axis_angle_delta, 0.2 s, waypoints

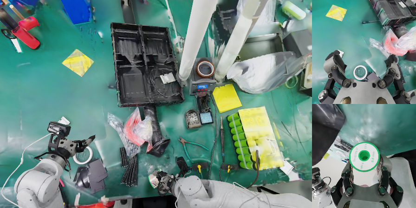R 182 -14 68, 8 53 -84, -77 -50 -39, 72. L 386 318 211, 75 -19 -63, -24 -97 1, 120. Camera 315 -5 972, 25 0 -97, 1 -100 0

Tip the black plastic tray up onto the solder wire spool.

right position: 1.3 -3.2 1.0; rotation: 0.14 -0.80 0.58 8.7; gripper: 3.2
left position: 2.0 -2.0 0.2; rotation: 0.00 0.90 0.43 1.1
